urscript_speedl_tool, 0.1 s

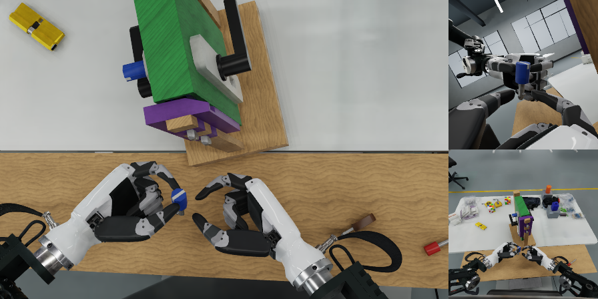R -185 703 -12, -96 -24 11, 0 43 90, 20, tips -4 116 203, -4 156 209, -13 120 143, -34 125 144, -52 130 146. L -204 678 -1, 100 -6 4, -1 43 90, 17, tips 11 117 205, 12 155 209, 20 119 144, 41 125 145, 59 131 146. Camera 859, -21 97 8, 98 21 0

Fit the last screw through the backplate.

speedl(in_tool([-0.010, -0.002, 0.044, -0.02, 0.00, 0.08]), a=5) # right
rq_move(189) # right
set_thumb([0.000, 0.000, 0.000]) # right
set_index([0.000, 0.000, 0.000]) # right
set_middle([0.000, 0.000, 0.000]) # right
set_ring([0.000, 0.000, 0.000]) # right
set_little([0.000, 0.000, 0.000]) # right
speedl(in_tool([0.000, 0.000, 0.000, 0.00, 0.00, 0.00]), a=5) # left
rq_move(255) # left
set_thumb([0.000, 0.000, 0.000]) # left
set_index([0.000, 0.000, 0.000]) # left
set_middle([0.000, 0.000, 0.000]) # left
set_ring([0.000, 0.000, 0.000]) # left
set_little([0.000, 0.000, 0.000]) # left
